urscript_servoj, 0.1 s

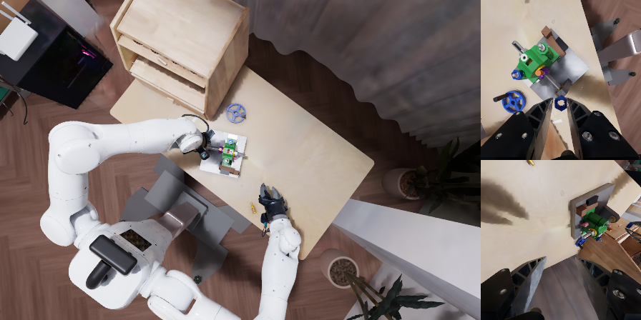R joints 51 -16 -83 -102 -60 -20 -15, 451 -280 165, 51 53 -68, -18 84 52, 52. L joints -37 -81 59 -92 -67 12 -43, 433 54 168, 3 -10 -99, -93 36 -6, 21. Camera 429 -148 1280, 4 3 -100, 58 -81 0
servoj([0.8982, -0.2788, -1.4484, -1.7747, -1.0465, -0.3536, -0.2612]) # right
rq_move(101) # right
servoj([-0.6389, -1.4112, 1.0286, -1.5995, -1.1672, 0.2157, -0.7495]) # left
rq_move(192) # left

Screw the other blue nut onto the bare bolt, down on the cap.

rq_move(105) # right
servoj([-0.6027, -1.4445, 0.9771, -1.5612, -1.3036, 0.3495, -0.7138]) # left
rq_move(255) # left
